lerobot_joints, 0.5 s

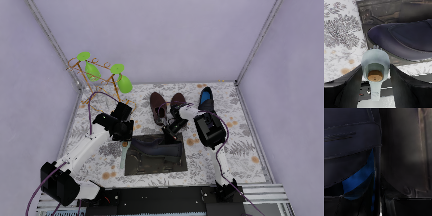R joints 26 134 92 -64 -58 -38, 258 -35 38, -49 70 -52, 57 -20 -80, 9. L joints -29 82 73 -62 -4 -22, 246 170 163, 32 -8 -94, -10 -99 5, 43. Camera -123 -7 973, 56 -1 -83, -2 -100 0
{"right_j1.pos": 25.7, "right_j2.pos": 133.5, "right_j3.pos": 92.1, "right_j4.pos": -63.7, "right_j5.pos": -57.7, "right_j6.pos": -38.2, "right_grip.pos": 9, "left_j1.pos": -28.6, "left_j2.pos": 81.7, "left_j3.pos": 73.0, "left_j4.pos": -62.3, "left_j5.pos": -3.7, "left_j6.pos": -22.4, "left_grip.pos": 47}

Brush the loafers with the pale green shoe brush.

{"right_j1.pos": 26.2, "right_j2.pos": 133.3, "right_j3.pos": 92.0, "right_j4.pos": -64.2, "right_j5.pos": -55.6, "right_j6.pos": -38.2, "right_grip.pos": 0, "left_j1.pos": -28.9, "left_j2.pos": 81.2, "left_j3.pos": 72.8, "left_j4.pos": -62.1, "left_j5.pos": -2.9, "left_j6.pos": -22.6, "left_grip.pos": 0}
